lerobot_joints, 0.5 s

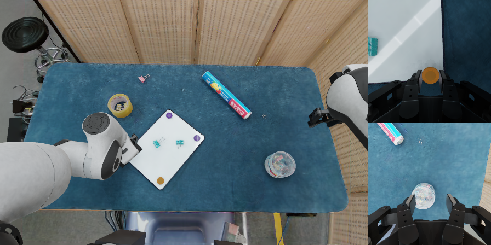R joints 11 -1 -28 -122 -1 120 -68, 513 -402 291, 0 0 -100, 13 -99 0, 50. L joints 3 10 -3 -154 1 164 83, 410 252 49, 0 0 -100, -78 62 0, 28. Camera 245 5 861, 37 3 -93, 10 -99 1
{"right_j1.pos": 11.4, "right_j2.pos": -1.4, "right_j3.pos": -27.9, "right_j4.pos": -121.9, "right_j5.pos": -0.9, "right_j6.pos": 120.5, "right_j7.pos": -68.1, "right_grip.pos": 59, "left_j1.pos": 3.3, "left_j2.pos": 10.2, "left_j3.pos": -2.9, "left_j4.pos": -153.8, "left_j5.pos": 1.5, "left_j6.pos": 163.6, "left_j7.pos": 82.8, "left_grip.pos": 33}

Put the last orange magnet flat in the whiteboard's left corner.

{"right_j1.pos": 11.4, "right_j2.pos": -1.4, "right_j3.pos": -27.9, "right_j4.pos": -121.9, "right_j5.pos": -0.9, "right_j6.pos": 120.5, "right_j7.pos": -68.1, "right_grip.pos": 59, "left_j1.pos": 2.4, "left_j2.pos": 13.1, "left_j3.pos": -2.5, "left_j4.pos": -153.9, "left_j5.pos": 2.1, "left_j6.pos": 166.8, "left_j7.pos": 81.1, "left_grip.pos": 0}
